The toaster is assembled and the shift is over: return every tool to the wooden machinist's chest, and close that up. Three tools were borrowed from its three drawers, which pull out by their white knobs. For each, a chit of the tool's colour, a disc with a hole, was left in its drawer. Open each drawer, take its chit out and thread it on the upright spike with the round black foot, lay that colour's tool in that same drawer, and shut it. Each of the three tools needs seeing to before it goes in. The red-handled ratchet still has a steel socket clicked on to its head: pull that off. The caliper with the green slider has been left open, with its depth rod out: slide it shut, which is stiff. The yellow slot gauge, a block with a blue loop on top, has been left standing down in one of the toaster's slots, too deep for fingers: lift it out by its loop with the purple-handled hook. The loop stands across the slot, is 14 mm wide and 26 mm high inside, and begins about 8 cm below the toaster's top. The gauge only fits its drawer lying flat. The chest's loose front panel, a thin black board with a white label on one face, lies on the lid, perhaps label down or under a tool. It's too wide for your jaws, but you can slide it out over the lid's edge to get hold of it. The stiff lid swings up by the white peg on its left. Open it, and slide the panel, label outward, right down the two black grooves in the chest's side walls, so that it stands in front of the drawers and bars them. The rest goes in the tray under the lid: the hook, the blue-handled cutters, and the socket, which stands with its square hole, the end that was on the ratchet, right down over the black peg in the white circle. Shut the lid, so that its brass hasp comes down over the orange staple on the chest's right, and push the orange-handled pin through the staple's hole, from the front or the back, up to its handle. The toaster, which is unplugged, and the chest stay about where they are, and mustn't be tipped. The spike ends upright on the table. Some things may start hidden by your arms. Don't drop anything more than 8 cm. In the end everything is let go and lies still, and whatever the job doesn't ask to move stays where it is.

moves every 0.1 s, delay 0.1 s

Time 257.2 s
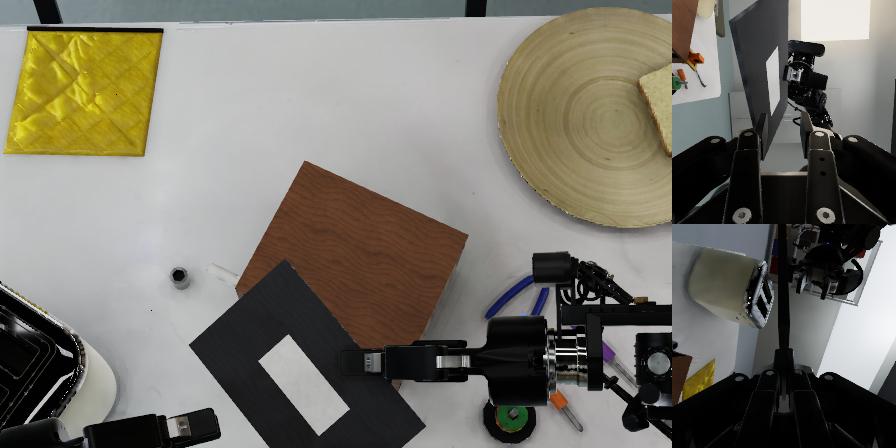C571 R503718290402519506480407470006e616686254 L481715276597502523496600509031e390678220

R502503501514496489495 L505508510514505512500
R502504501513496488495 L505509510514506512500
R502503501513496489495 L505508510514506511500
R502503501514495489495 L505508512514506511500
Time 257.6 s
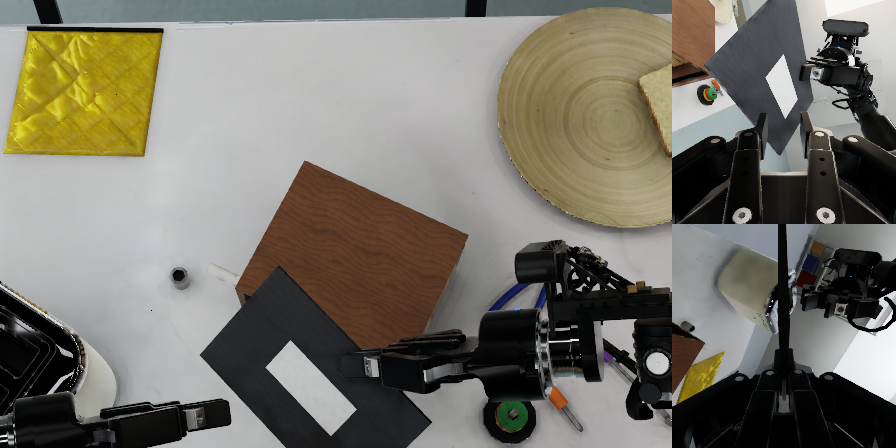C571 R504721290406534505468419451006e615682256 L482721280597517516479594529031e390679224

R503503501513495489495 L504509511514506511500e501497515
R503502501513496489495 L504508511514506511500e501494516
R503503501514496489495 L502506514516506512500
R503503501514495489495 L502507512515506511500
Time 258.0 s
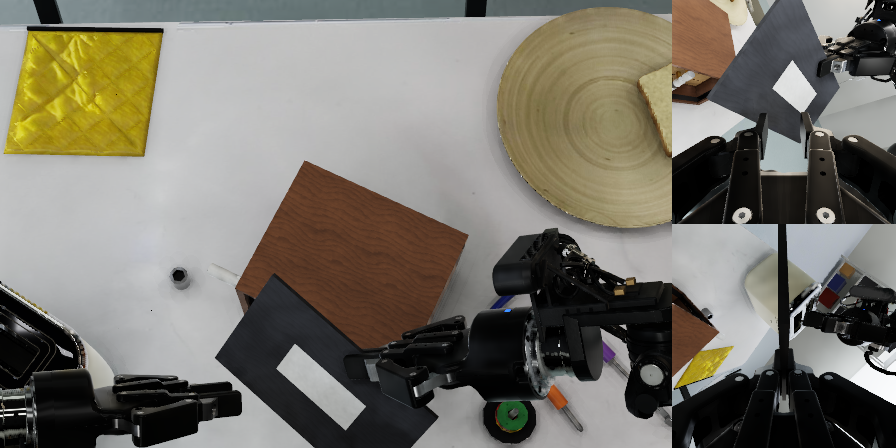C571 R505723291411545506461433436006e615679257 L483726283595529513468583546031e390679229

R503503502513495489495 L502508510514507510500
R503503502513495489495 L501508510514507510500e502494514
R503503501513495489495 L501508511514507510500e502492515
R503503501514495489495 L498505515516508511500
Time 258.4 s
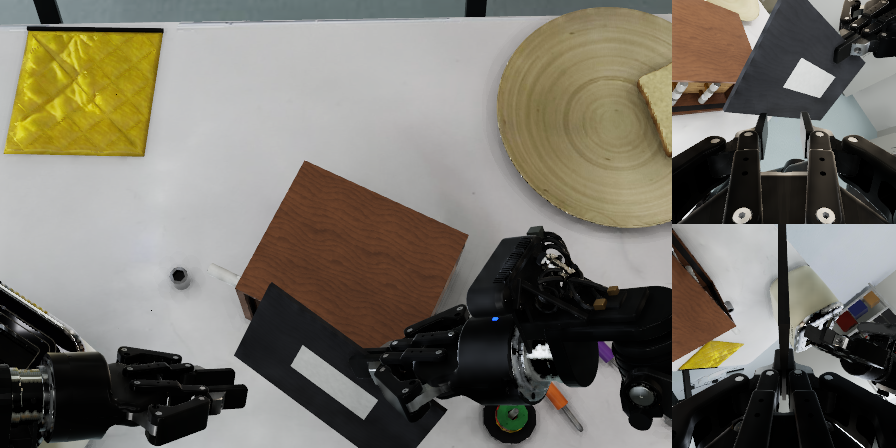C571 R508726292419558511457454423006e614677259 L482733286590542510461567564031e391679233

R503503500514494489495 L498506513515508510500
R501502499507496494495 L498507512514508509500
L498507511513509509500
L498507512513509509500e503491514
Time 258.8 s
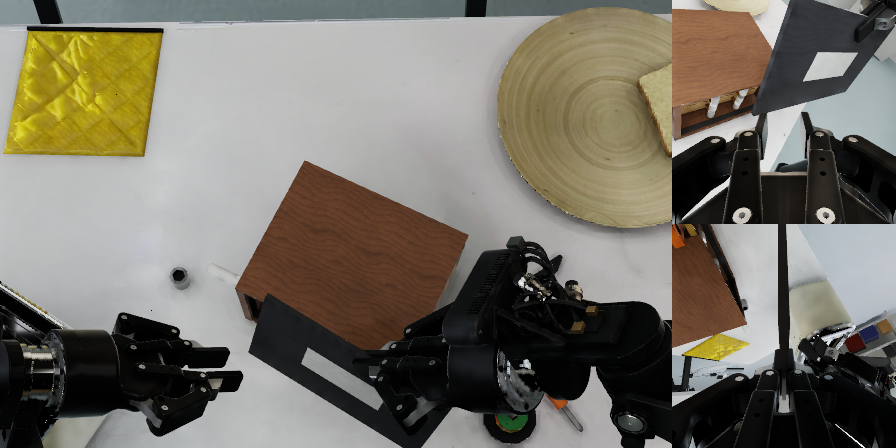C571 R509727292425564514458470415006e613675261 L480738291583555510461545580031e392678238

Re500493500 L498507512514509508500e503489514
Re500492500 L495503518516509509500
R502499502 L495506515514509509500
L497507513513510509500
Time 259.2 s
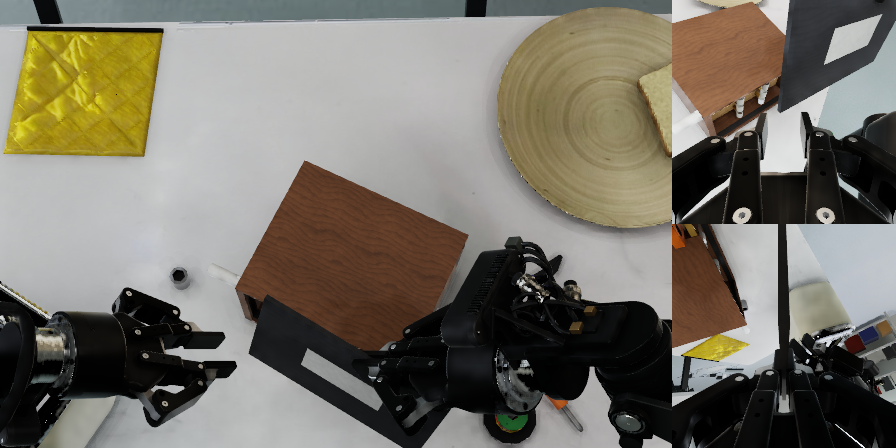C571 R509727292425564514458470414006e613673261 L477743296576564510468524592031e393676242

L497507513513510509500
L498506514513510508500
L498508513513510508500e505491513
L498508514513511509500e506490514
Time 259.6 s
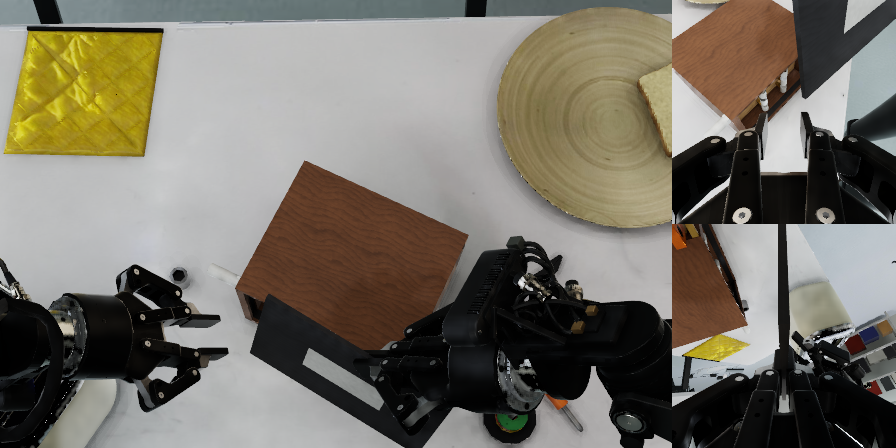C571 R509727292425564514458470415006e613673261 L473748301568572512480503598031e395676246

L498502520515511509500
L500505517513510508500
L500508514512510508500
L500507515512511509500
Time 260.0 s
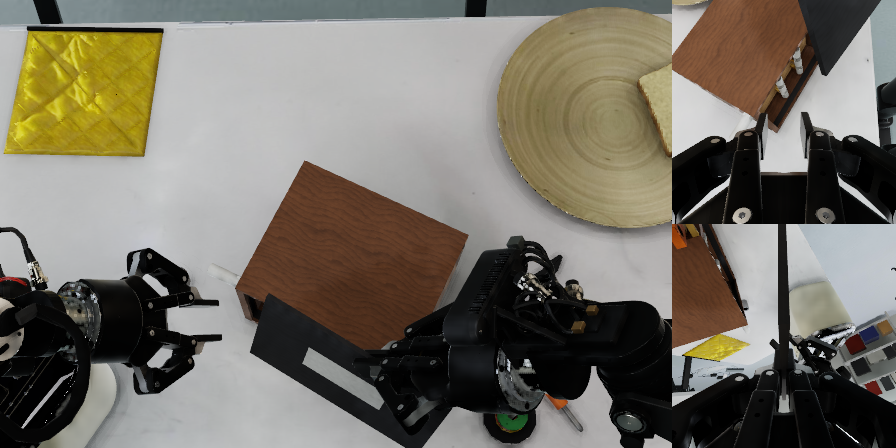C571 R509727292425564515458470414006e613673261 L471752308559579516497482598031e397674251

L500508515512511509500e508492515
L500507516512511508500e509490515
Re500494500 L501502521514512508500
Re500494500 L502500513508507504500
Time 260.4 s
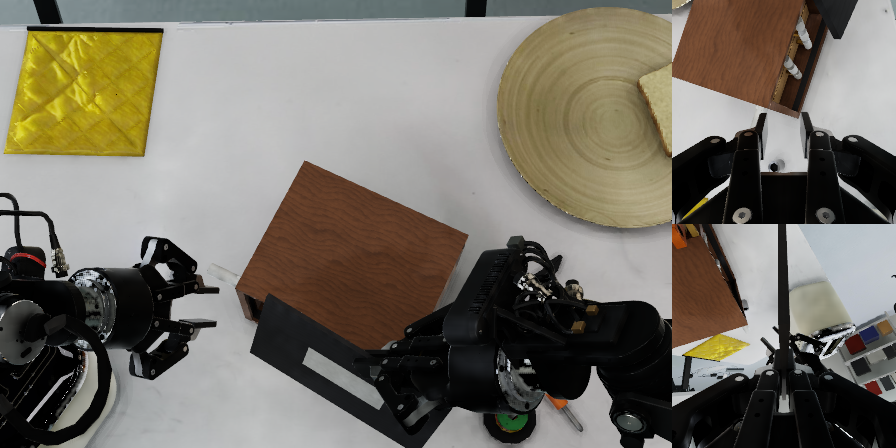C571 R509727292425564514458470415006e613673261 L469757315551584521516467593031e400672256

L502502508506505504500
L499505509508507506500
L500504509507507505500
L501501506504504502500e505492507
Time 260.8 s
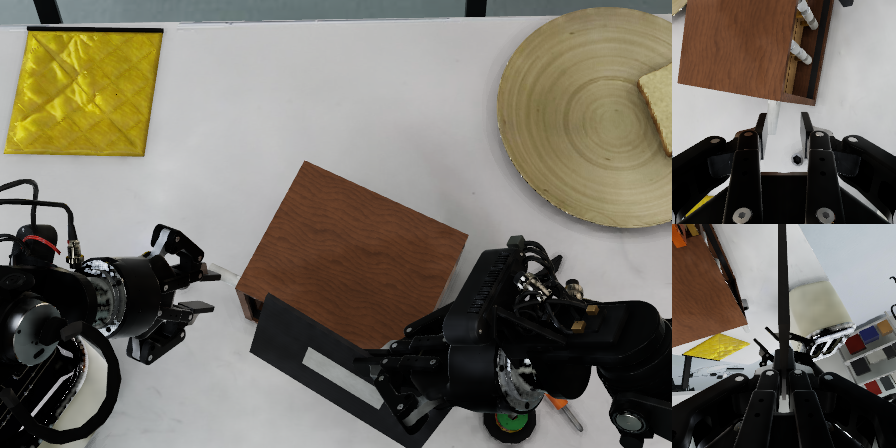C571 R509727292425564515458470414006e613672261 L468758319546585525528459587031e401672258

L501501505503503502500e505491507
L501497510506504503500
L501499509506505503500
L500502506504505503500
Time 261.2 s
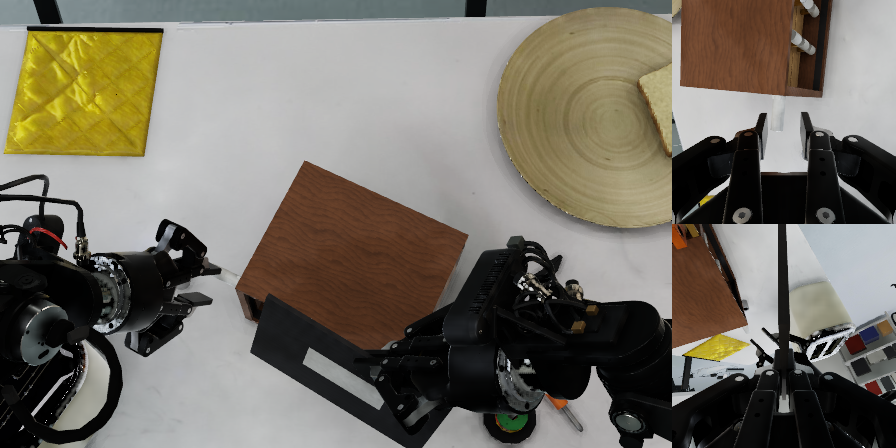C571 R509727292425564515458470415006e613672261 L467759322544586527535456583031e403670260

L500502507504504503500
L500501505503503502500
L501500502
hold
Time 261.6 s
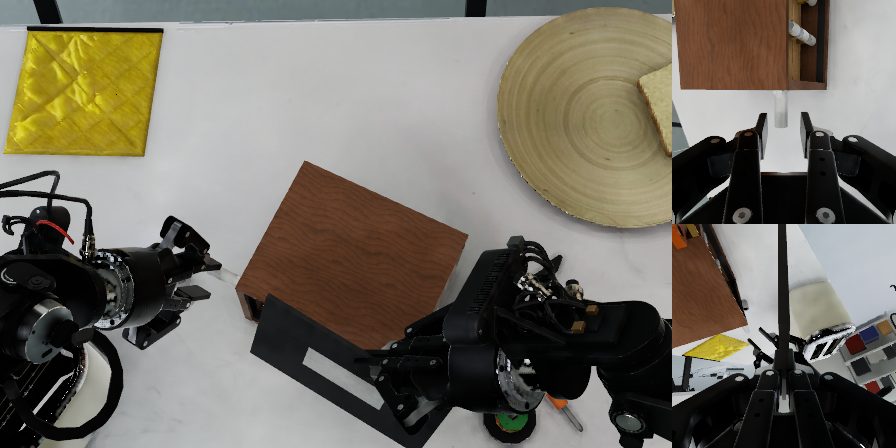C571 R509727292425564515458470415006e613671261 L467760324542586529540454579031e404671262

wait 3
L504504502
L506509503
L506511502
L505510501
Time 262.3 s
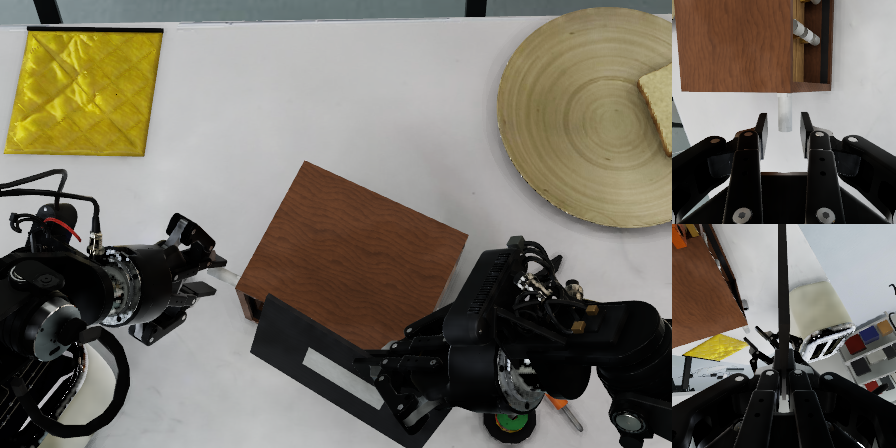C571 R509727292425564515458470415006e613671261 L469763325542586529541453578031e405672263

L504507500
L503507500500501500500
L503507501
L503507500
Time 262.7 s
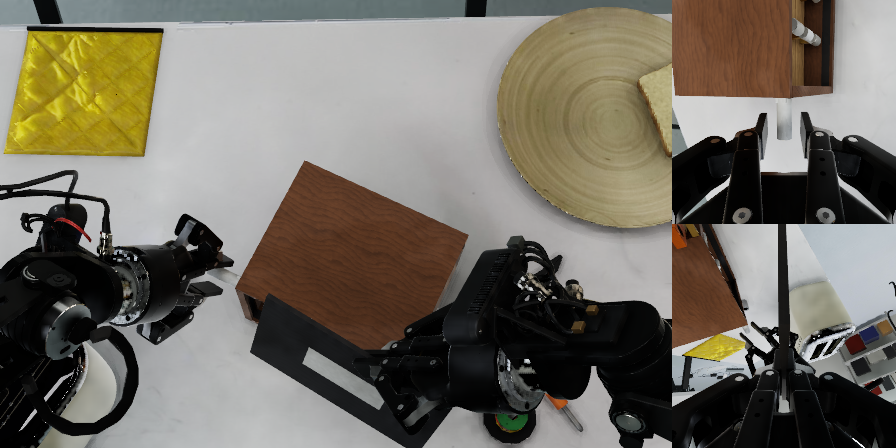C571 R509727292425564515458470415006e613671261 L470765326542586529541453578031e407674264

L503507500
L502506500
L502503499
L501501499
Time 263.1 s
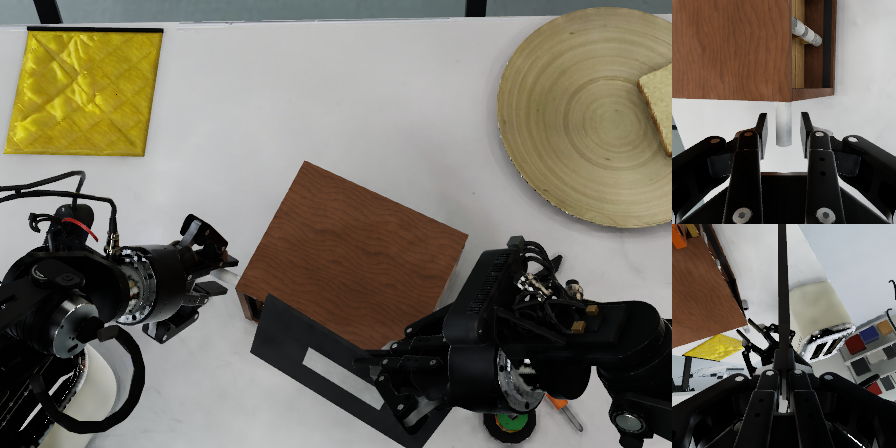C571 R509727292425564515458470415006e613671261 L471767327542586529541453578031e408675265

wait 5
L500501499500500500495
L500501499500500500495
L500500500500500500490
L500500500500500500490
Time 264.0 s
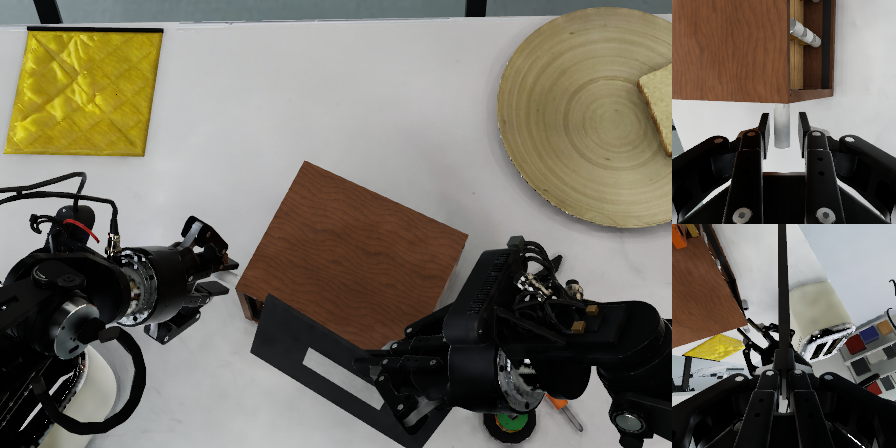C571 R509727292425564515458470415006e613671261 L471767326542586529541453578024e408675265

L500500500500500500490
L500500500500500500490
L500500500500500500491
L499501499500500500493
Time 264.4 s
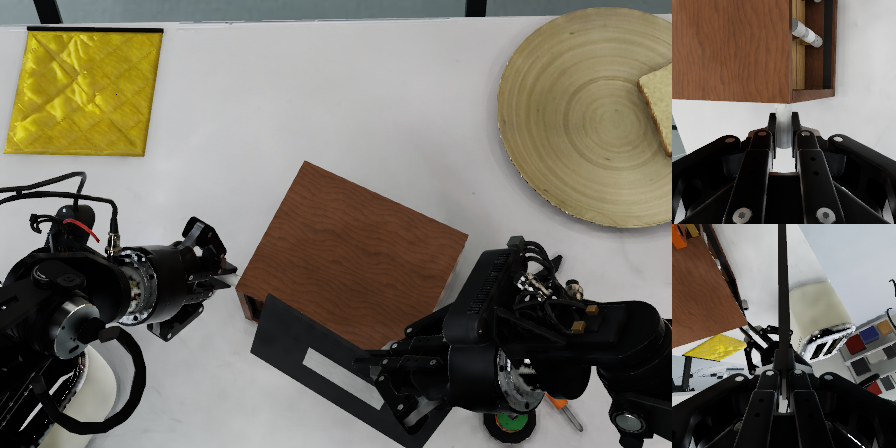C571 R509727292425564515458470415006e613671261 L471767327542586530541453578014e408675265

L499501499500500500495
L499501499500500500495
L499501499500500500505
hold
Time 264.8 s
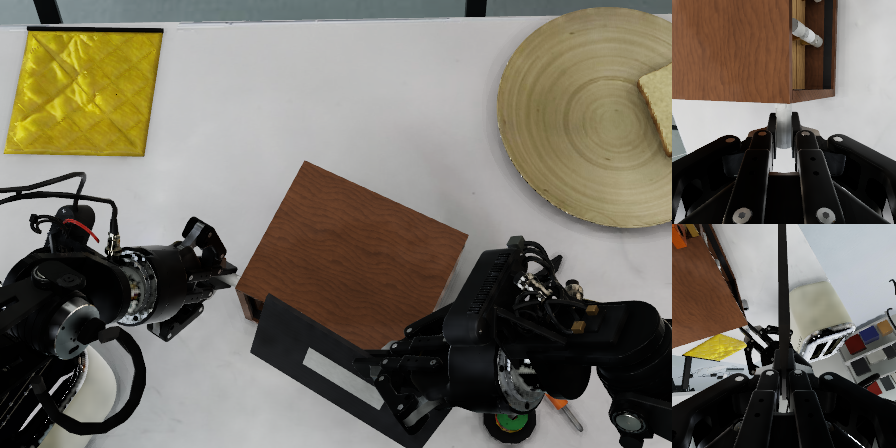C571 R509727292425564515458470415006e613671261 L471767327542586530541453578014e408675265

hold
hold
L500490500
L500479500501500499500
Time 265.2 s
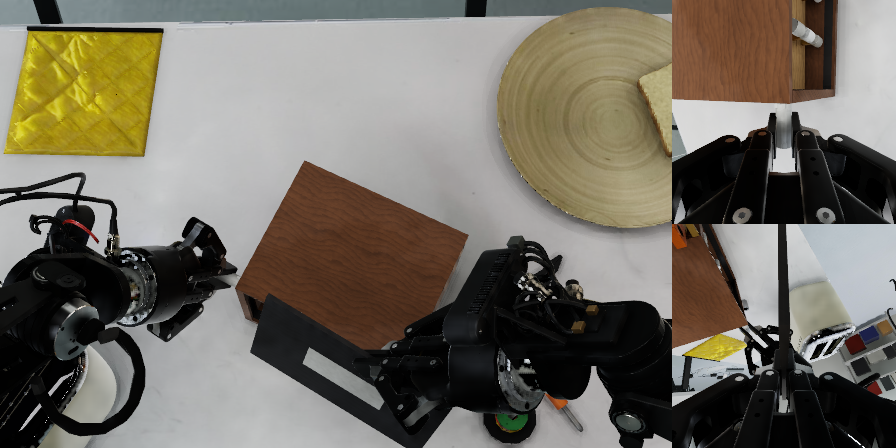C571 R509727292425564515458470415006e613671261 L471767326542586529541453578014e408675265

L501470504503500499500
L503468508504500499500
L504468511504500498500
L505468513504500498500
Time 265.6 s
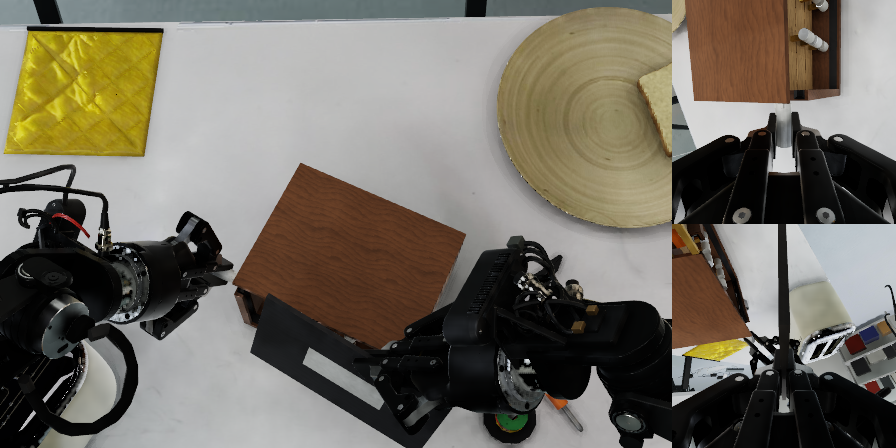C571 R509727292425564515458470415006e613671261 L471758326543585530541452578014e405670263

L507468516504500498500
L508467518505500498500e504482504
L510468520505500498500e506481506
L511465523506500498500
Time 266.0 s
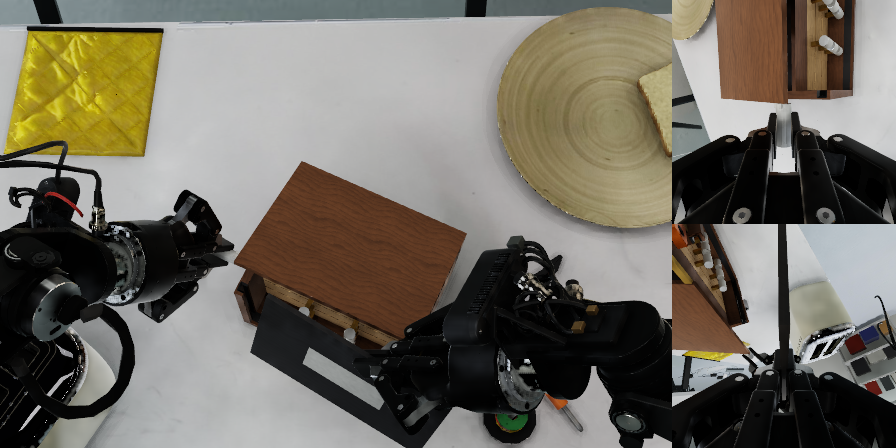C571 R509727292425564515458470415006e613671261 L472749329544584531540450577014e406666264

L512468522505500498500
L513471522504500498500
L514473524504500498500
L515474524505500498500
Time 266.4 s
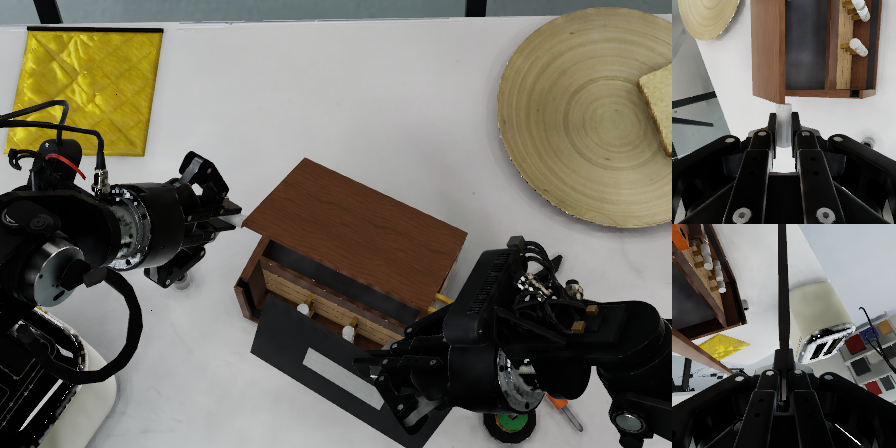C571 R509727292425564515458470415006e613671261 L475739337545583535539447575014e409661266

L515476524505501498500e515486511
L515478524504501498500e517485511
L517476527505501498500
L517479527504500498500
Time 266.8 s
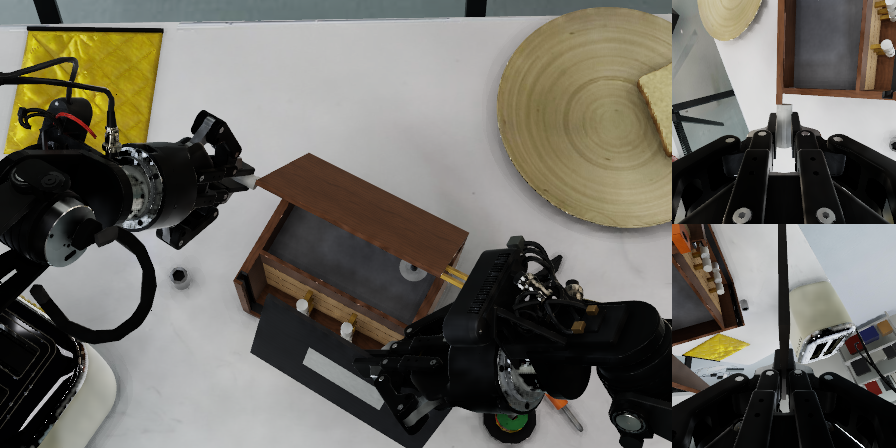C571 R509727292425564515458470415006e613671261 L479733345546581537539444573014e414658270

L517483526503500498500
L517486526504500498500
L512490516503500499500e516491508
L510493514e516490507
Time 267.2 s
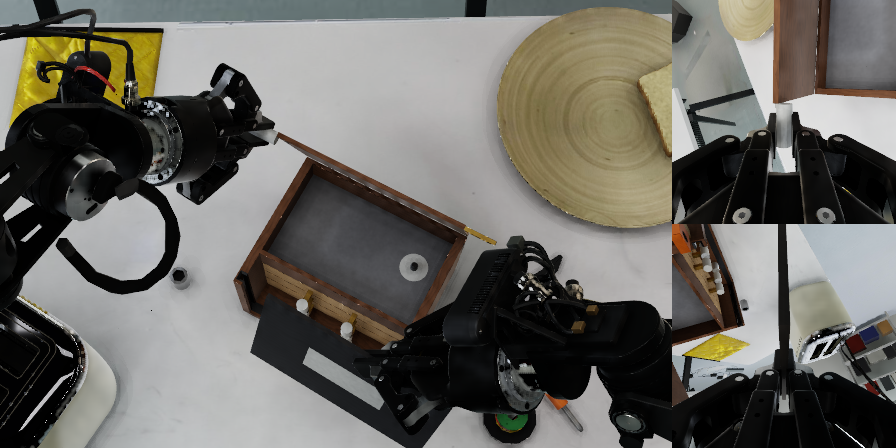C571 R509727292425564515458470415006e613671261 L483729353547579540538441572014e419658274

L511493517502501499500
L512494517
L508496510
L507497508502500499500
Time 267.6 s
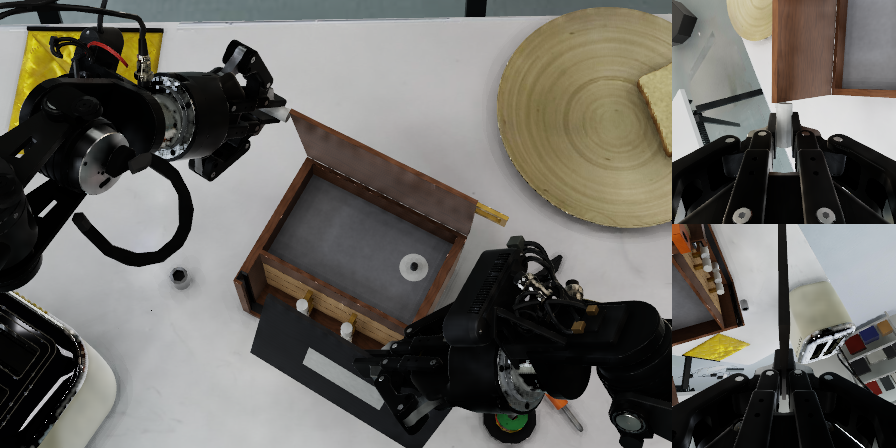C571 R509727292425564515458470415006e613671261 L486728359548578540538440571014e425656277

L507497508e511494504
L507498508e512493504
L506497508
L506498507
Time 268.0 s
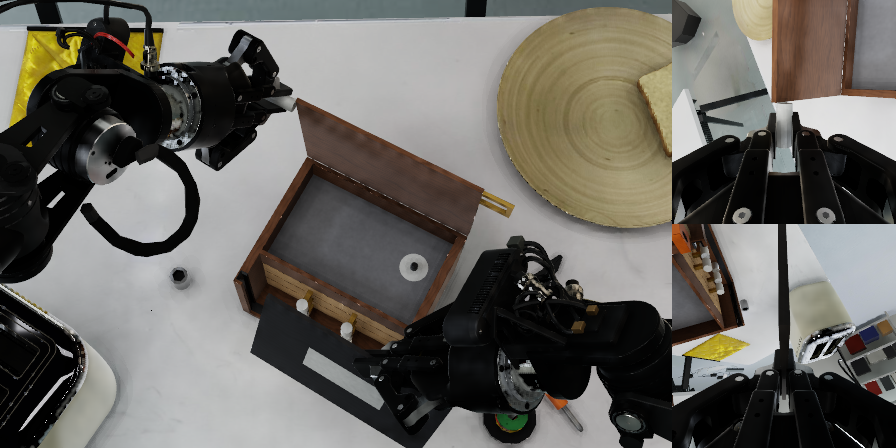C571 R509727292425564515458470415006e613671261 L487727361548577541537439570014e428656278

L506498507
L506498507501500499500
L504498505
L503499503e505495501
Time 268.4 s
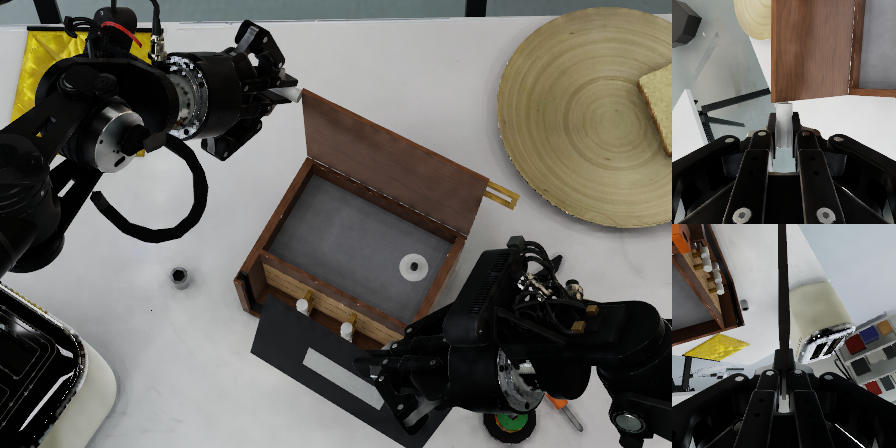C571 R509727292425564515458470415006e613671261 L489727363548577541537439570014e430656279

L503499502e504495500
L502498501
L502498500
L502498500
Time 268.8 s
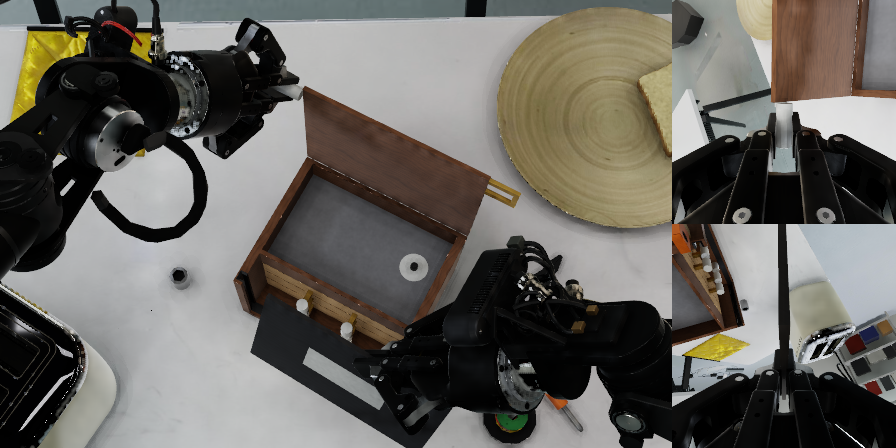C571 R509727292425564515458470415006e613671261 L489727364549577542537439570015e431655279

L502499500
L502499500
L501499500
L501499500
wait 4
L501499500501500500518
L501499500501500500518
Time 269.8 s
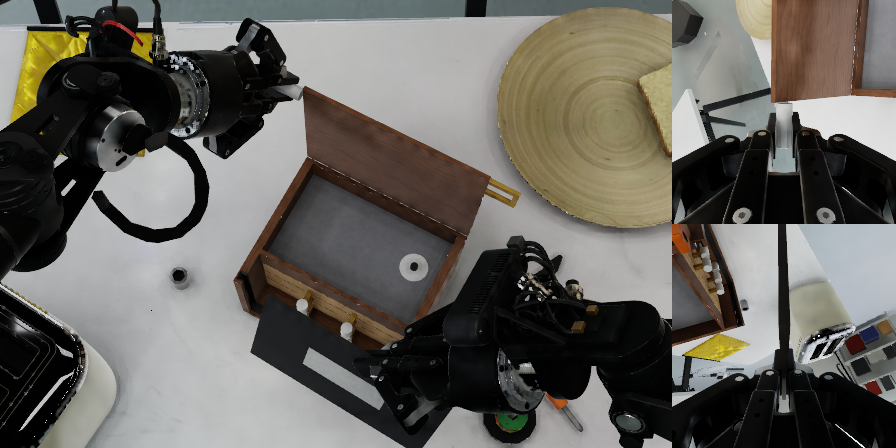C571 R509727292425564515458470415006e613671261 L489727364549577542537438570017e431655279

L499499501500500500512
L498499502
L498500502
L500501500
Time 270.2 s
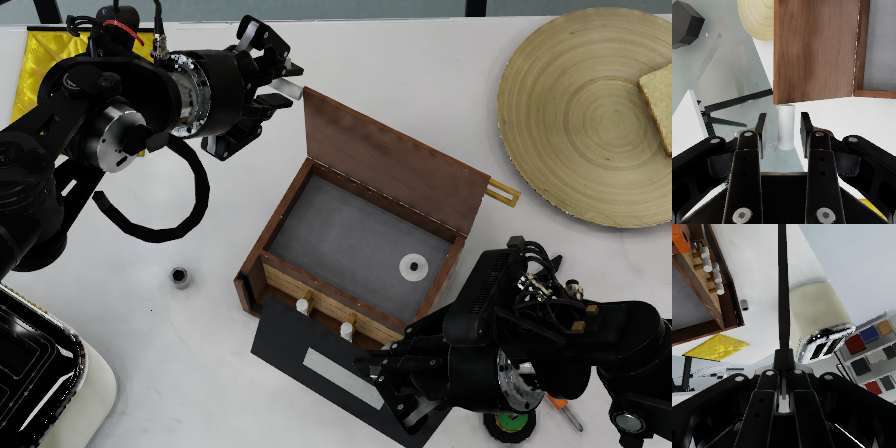C571 R509727292425564515458470415006e613671261 L489727364549576542537438569031e431655279

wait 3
L492489493
L484478487
L486480494
L494490500
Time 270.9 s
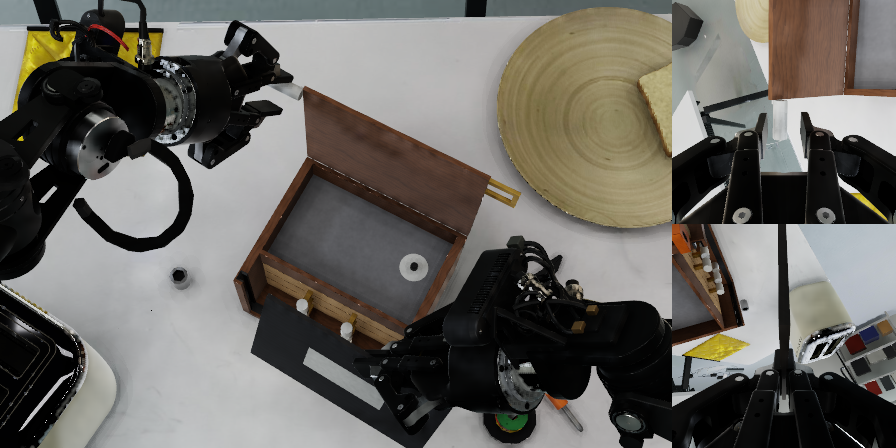C571 R509727292425564515458470415006e613671261 L486723361549577541537439569031e427652277

L499498500
hold
L500498501
L500498501
hold
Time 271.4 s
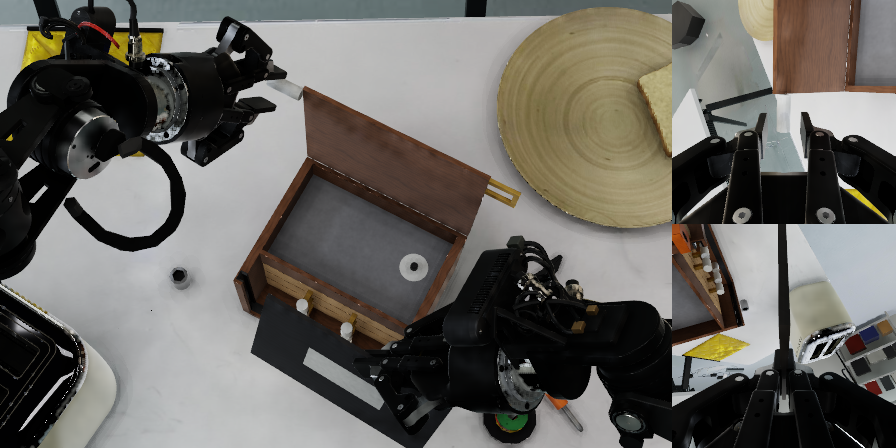C571 R509727292425564515458470415006e613671261 L485722361549576542537438569031e426651276

hold
hold
L493499498496495495508
L486499495492491490508
L480506494490488490505
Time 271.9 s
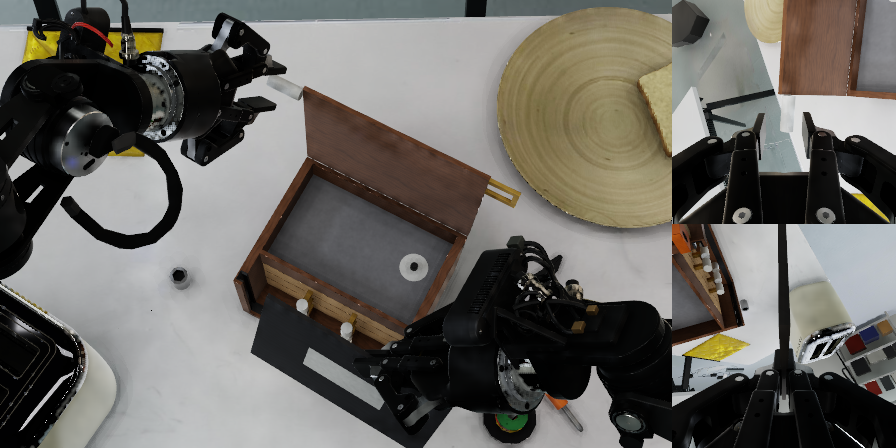C571 R509727292425564515458470415006e613671261 L485721360552575541530439573036e425651276

L481509494490487490500
L485512493491487490500
L487514494491487491500e490502495
L489515493491487491500e491502495
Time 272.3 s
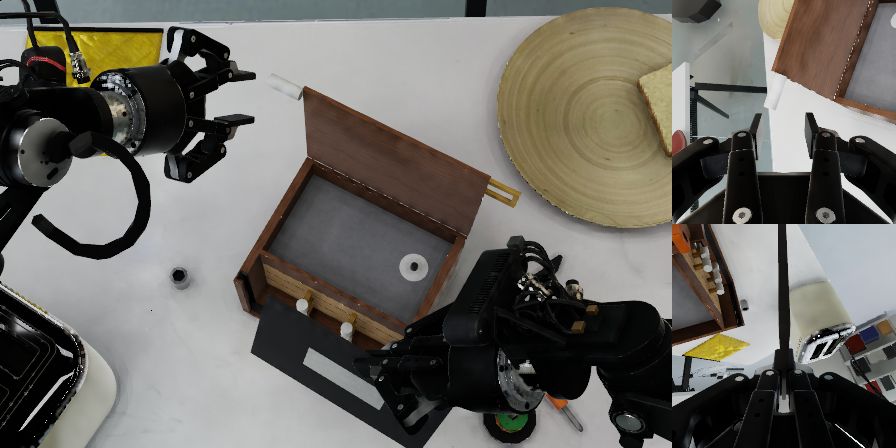C571 R509727292425564515458470415006e613671261 L479724357555572542506447584039e419653273

L491511494493487490500
L491513492494486490500
L490517491493485491500
L492515490493486490500
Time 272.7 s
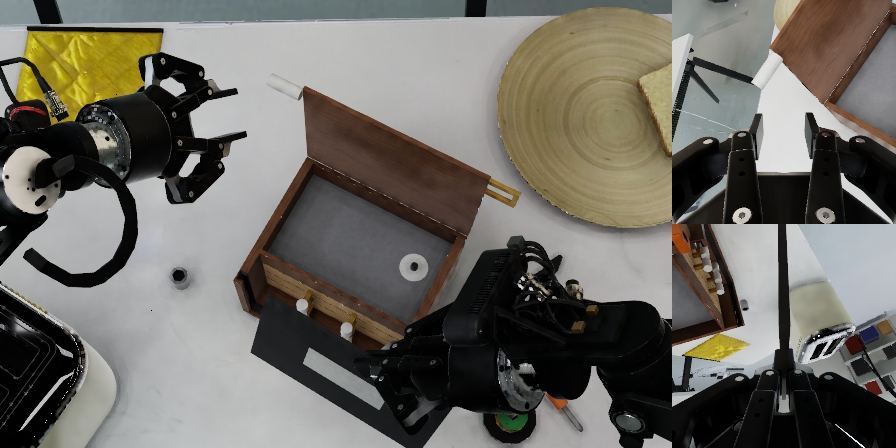C571 R509727292425564515458470415006e613671261 L477728354557568546482456588039e414655270

L492515490494486490500
L491516489494485491500
L492516489493485491500
L493515488494486490500
